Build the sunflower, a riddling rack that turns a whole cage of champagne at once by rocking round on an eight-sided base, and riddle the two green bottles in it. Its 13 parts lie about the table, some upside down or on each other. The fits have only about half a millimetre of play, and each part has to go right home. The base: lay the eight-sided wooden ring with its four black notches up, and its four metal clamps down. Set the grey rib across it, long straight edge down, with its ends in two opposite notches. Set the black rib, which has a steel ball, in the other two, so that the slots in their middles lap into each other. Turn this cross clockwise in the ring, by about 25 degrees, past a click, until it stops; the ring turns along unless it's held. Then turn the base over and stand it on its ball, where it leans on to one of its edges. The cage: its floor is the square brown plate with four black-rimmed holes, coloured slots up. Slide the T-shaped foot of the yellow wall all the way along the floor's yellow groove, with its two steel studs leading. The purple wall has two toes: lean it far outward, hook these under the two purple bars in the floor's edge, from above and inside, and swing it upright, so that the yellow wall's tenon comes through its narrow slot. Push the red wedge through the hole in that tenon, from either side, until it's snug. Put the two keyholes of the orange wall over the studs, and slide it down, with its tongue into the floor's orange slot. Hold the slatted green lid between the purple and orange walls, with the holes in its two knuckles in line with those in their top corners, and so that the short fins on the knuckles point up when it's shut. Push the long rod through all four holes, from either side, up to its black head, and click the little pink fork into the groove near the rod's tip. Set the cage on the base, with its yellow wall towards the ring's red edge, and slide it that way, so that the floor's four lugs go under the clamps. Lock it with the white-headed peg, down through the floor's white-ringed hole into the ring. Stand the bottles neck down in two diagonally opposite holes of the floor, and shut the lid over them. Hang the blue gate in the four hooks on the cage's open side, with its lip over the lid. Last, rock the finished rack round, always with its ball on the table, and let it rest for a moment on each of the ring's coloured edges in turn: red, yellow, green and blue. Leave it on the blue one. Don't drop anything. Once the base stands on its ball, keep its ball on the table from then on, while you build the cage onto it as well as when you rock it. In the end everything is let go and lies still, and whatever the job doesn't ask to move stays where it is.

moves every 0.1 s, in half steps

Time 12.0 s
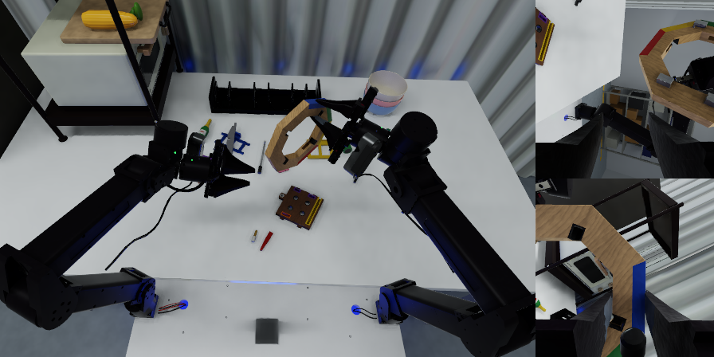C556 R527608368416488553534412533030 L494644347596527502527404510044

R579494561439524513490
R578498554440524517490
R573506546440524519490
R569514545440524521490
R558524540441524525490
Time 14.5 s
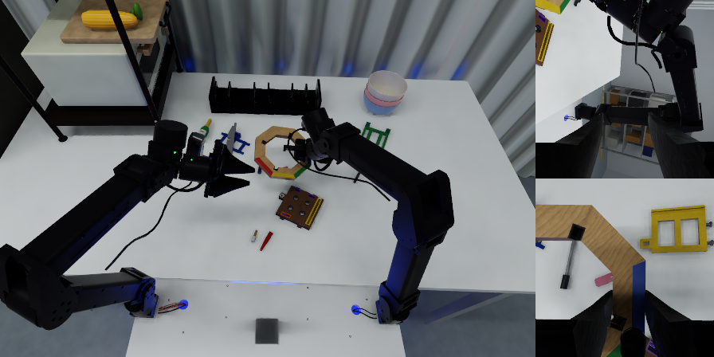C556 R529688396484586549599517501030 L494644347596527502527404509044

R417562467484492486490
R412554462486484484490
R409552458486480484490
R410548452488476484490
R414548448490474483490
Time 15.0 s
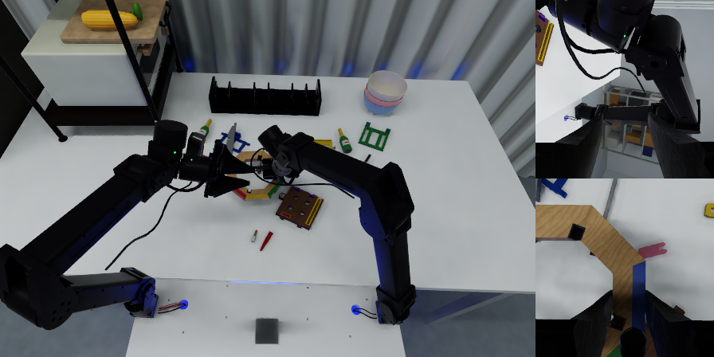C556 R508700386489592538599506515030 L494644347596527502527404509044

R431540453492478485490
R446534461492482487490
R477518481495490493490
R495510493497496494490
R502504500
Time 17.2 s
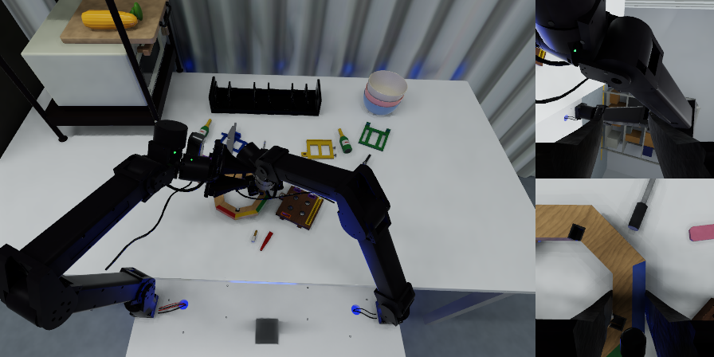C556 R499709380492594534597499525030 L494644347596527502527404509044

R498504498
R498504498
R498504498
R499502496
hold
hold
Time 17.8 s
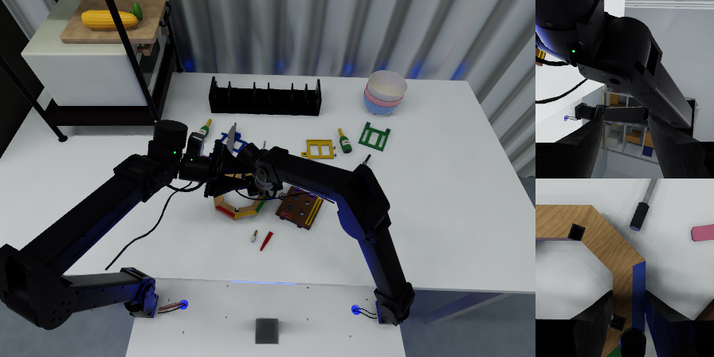C556 R499709380492594534597500525030 L494644347596527502527404509044

hold
hold
R502500498498500500516 L503466504500500500485
R502500498498500500516 L503430508500500500485
R502500498498500500514 L504402532505492507490
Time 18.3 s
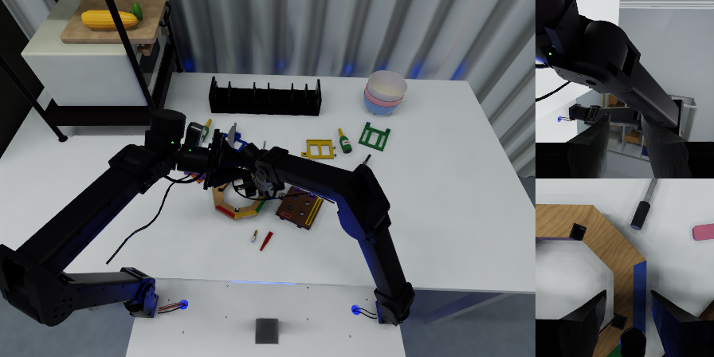C556 R498709380491594534597500525043 L495635349596527503526404508030

L502398556506484517500
L496462602511474535500
L490528631513466547500
L480584644512466557500
L473592637514470559500
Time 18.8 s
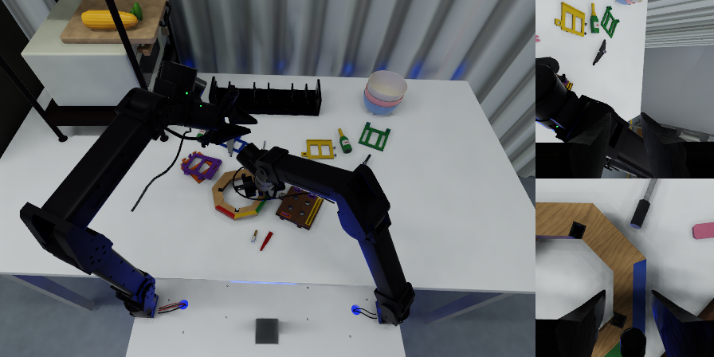C556 R499709380491594533597500525044 L494632375582551525552415506029

R503480493 L463596626515476561500
R506460485 L455602622515480563500
R505448481 L445612613513484565500
R503448481 L438616606510486567500
R501468490 L433620596508490568500
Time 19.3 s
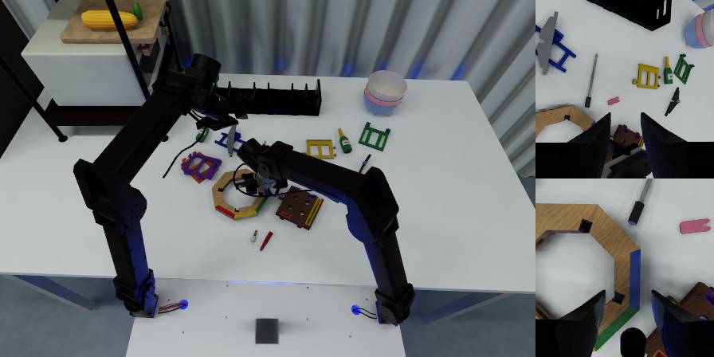C556 R500701377491594533597500525044 L485656402546579540584447507029

R499486496 L428622589504494568500
R500498500 L430630575501498564500
L434638564500500559500
L453644541500500542500
L469644525502498526500
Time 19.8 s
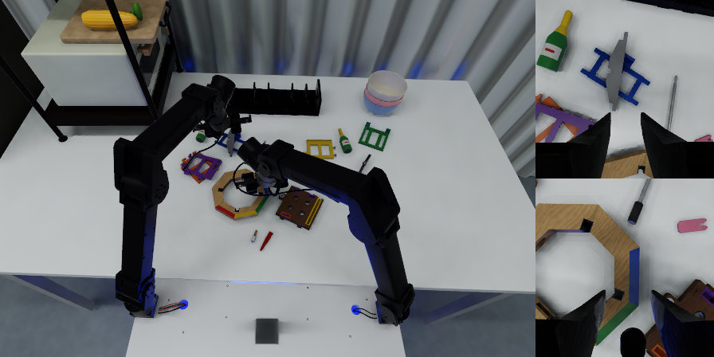C556 R500700376491594533597500525044 L472687416511591540599485508029

L485614510502498512500
L493584505505498505500
L495540505
L497516505
L497502507
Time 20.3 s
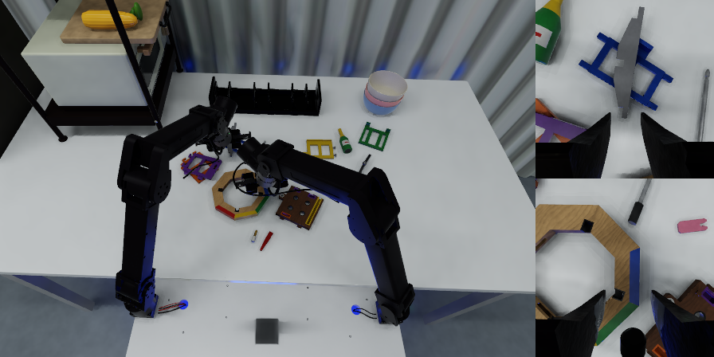C556 R500700376491594533597500525044 L471701416508591541599488507029

L496504503
L496504501
L496504501
L498504500
hold
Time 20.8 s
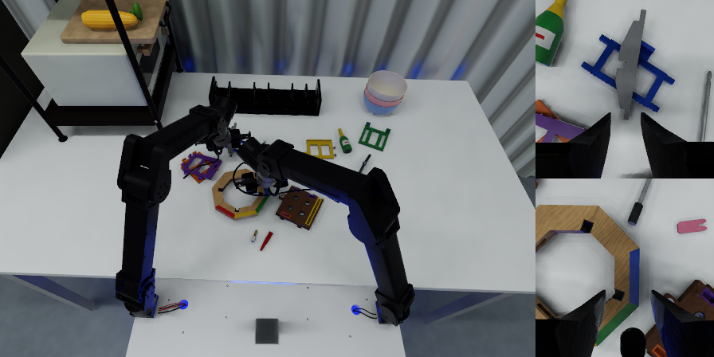C556 R500700376492594533597500525044 L470701416507591542599489508029

L500504498
hold
hold
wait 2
L501516508498500502500
L500528514
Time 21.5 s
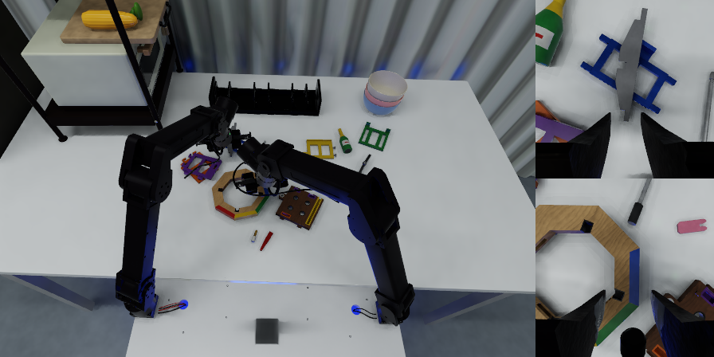C556 R500700376492594533597500525044 L470703417506591541599490508029

L500528512499500504500
L500520512
L500514514
L502514512502502502500
L499512508
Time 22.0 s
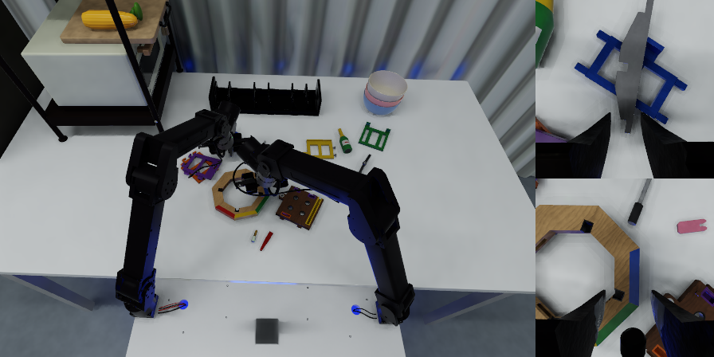C556 R500700376492594533597500525044 L470709419504591541599492509029

L499510510
L499510510
L499512510
L499510508
L499504506
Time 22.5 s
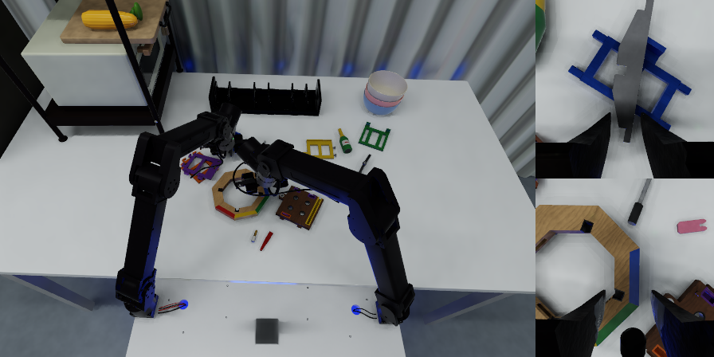C556 R500700376492594533597500525044 L471712420504591541599492508029

L497500505
L496498503
L496498503
L496498503
L496498503
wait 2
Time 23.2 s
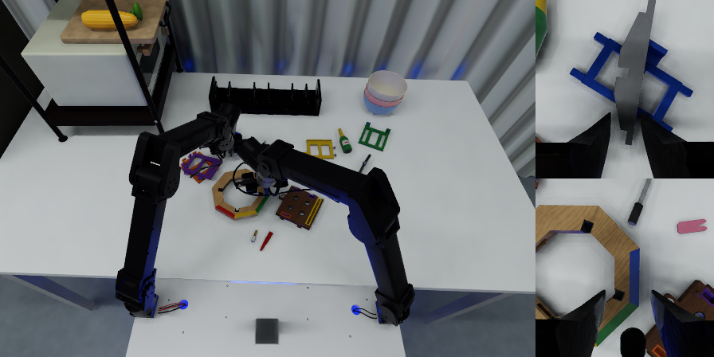C556 R500700376491594533597500525044 L470712421504591541599492508029

L500500500500500502471
L500500500500500502471
L500500498500500502484
L502500498500500500484
L502500498500500500484
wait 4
R521478509503504506500
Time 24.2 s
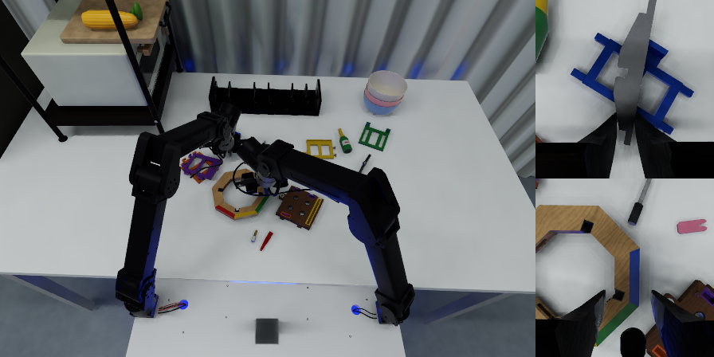C556 R500699376491594533597500525044 L470711421503591542599493508017

R543456518508510511500
R579424527513518520500
R599406530516522526500
R600404522519510522479
R591408515522498515479
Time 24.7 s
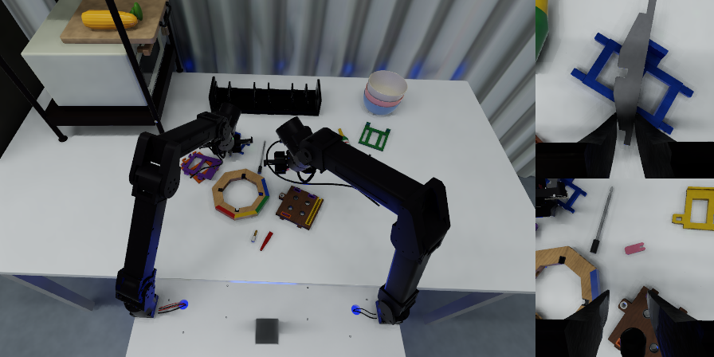C556 R520680382483587547598512513031 L470711421503591542599493508017

R537434507519460489487 L504480501500504498490
R493454507518430467500 L507460503502508498490
R464474499515412451500 L522454511513530490490
R461480495517410447500 L535456517522550485490
R461478497517408447500 L546458522536572483490
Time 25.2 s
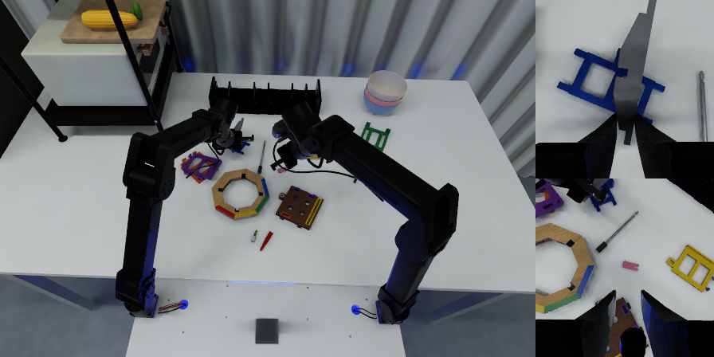C556 R517669384479585549578484561024 L475705421518587545598486487017

R465478499519410447500 L550454523546582485490
R467480495517410447500 L551440519559586488490
R465482493517408447500 L548432513565584489490
R464482491517408449500 L542426500572580494490
R466484489517408449500 L537422493576578495490
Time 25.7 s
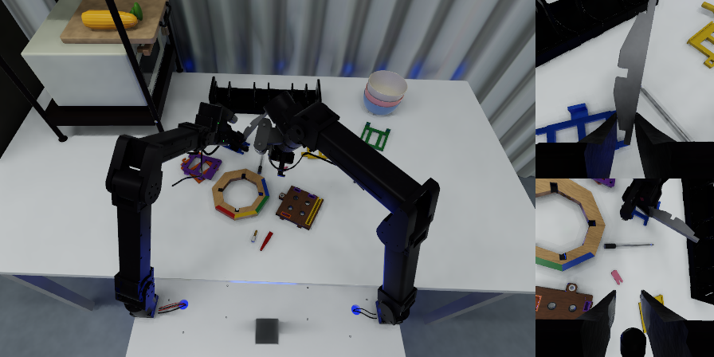C556 R509663385479586547510454588024 L484695421556563553570497429017

R466486487517408449500 L531420479581574499490
R466488487517408449500 L526418470585570500490
R467490484517408449500 L518420459589564501490
R469490482515408449500 L515420451591562503490
R471492478515408449500 L510424442592556505490
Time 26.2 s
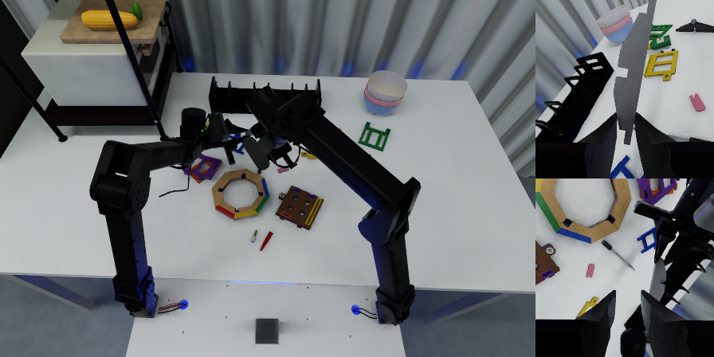C556 R501659383479586546436452561024 L488680412583531547529548417017

R470496476515408449500 L507428432594554505490
R472498476515406451500 L501436423596550505490
R472498476515406451500 L496442418596548505490
R476498473515406451500 L492448414596544505490
R475502469515406449500 L489454411594542505490
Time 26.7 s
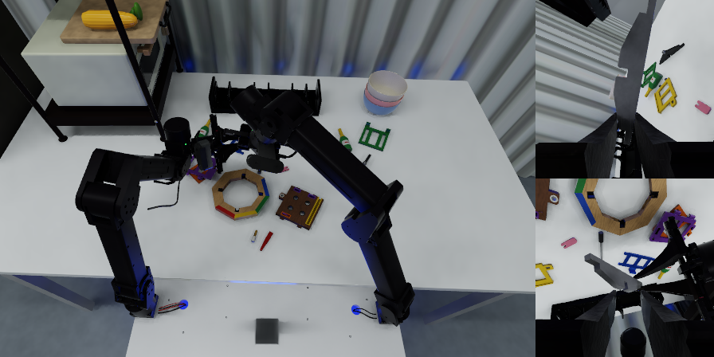C556 R493655379479587545402478495024 L488668394596507527503593464017

R482504472512420456500 L490468427575532503490
R487508478509434464500 L492478443557524502490
R498510484503462477500 L494488471531512502490
R501510490498482488500 L496492486514506500490
R503510493497494494500 L498496498
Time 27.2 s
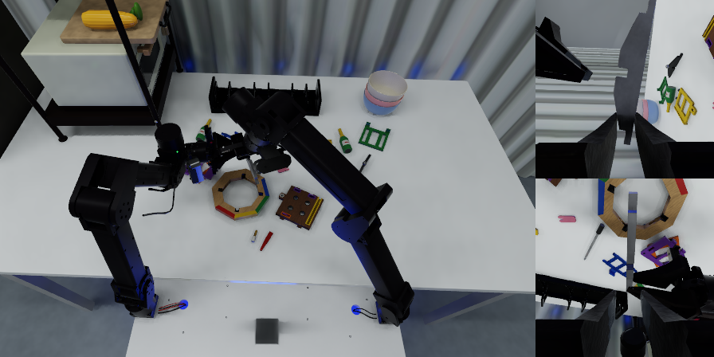C556 R491655377479588543408497461024 L487664385599502515499600495017

R503510493495496497500
R503508493
R501504494
R501504494
R501502496
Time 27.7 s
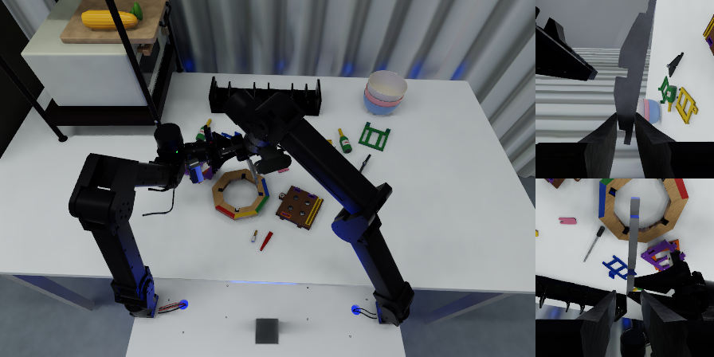C556 R491656376480588542408498460024 L487664385599501515499600496017

hold
hold
hold
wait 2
R495516505500502500500
R491528509502504502500
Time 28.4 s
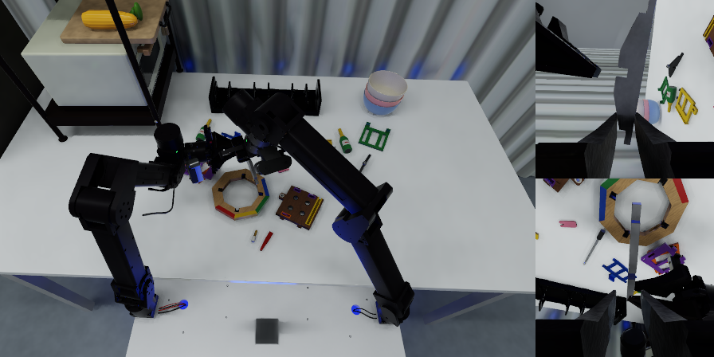C556 R491658376480589541408498460024 L486664385599501515499600496017

R490526512
R488514514505504505500
R490510512505504503500
R493512511
R495512509
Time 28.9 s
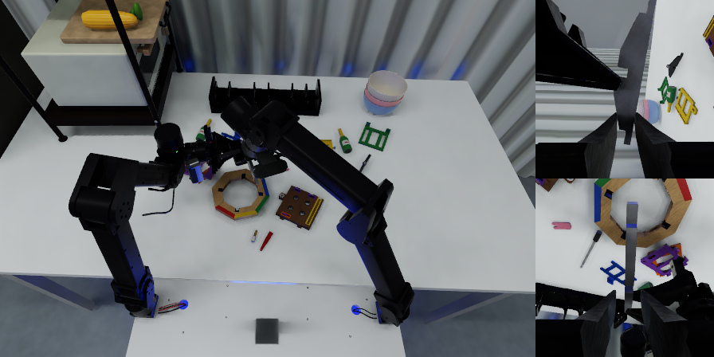C556 R489663378480589542408497461024 L486664385599501515499600496017

R495512509
R495512509
R495512511
R497508508
R499502506
